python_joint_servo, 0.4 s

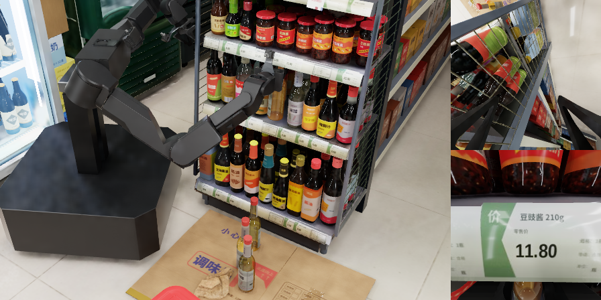R joints -57 6 22 -71 -51 34 44, 603 33 678, 45 89 -6, 89 -45 1, 34. L joints -58 -104 90 131 80 -81 -81, 264 296 662, 55 -1 -83, -58 72 -39, 99. Camera 582 -1615 1467, -8 82 -56, 99 10 0
right.servo_j([-0.995, 0.107, 0.382, -1.235, -0.890, 0.599, 0.764])
right.gripper.move(0.034)
left.servo_j([-1.010, -1.807, 1.565, 2.293, 1.392, -1.409, -1.407])
left.gripper.move(0.099)

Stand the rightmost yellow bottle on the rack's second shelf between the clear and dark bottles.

right.servo_j([-0.958, 0.089, 0.371, -1.206, -0.839, 0.625, 0.657])
right.gripper.move(0.000)
